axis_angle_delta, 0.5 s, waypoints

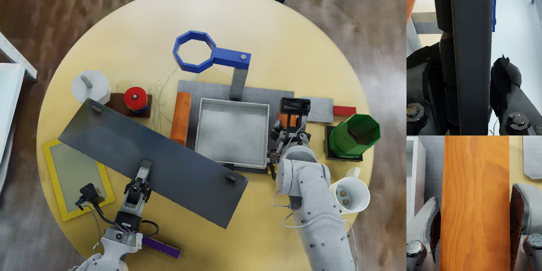R 571 -162 63, 77 3 -63, 6 -100 1, 44. L 367 179 176, 99 -11 -3, 3 -4 100, 22. Camera 221 22 918, 31 5 -95, 16 -99 0

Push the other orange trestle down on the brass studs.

right position: 0.0 0.0 0.0; gripper: 6.8
left position: 0.0 0.0 0.0; rotation: 0.99 -0.12 -0.06 0.1; gripper: 0.0
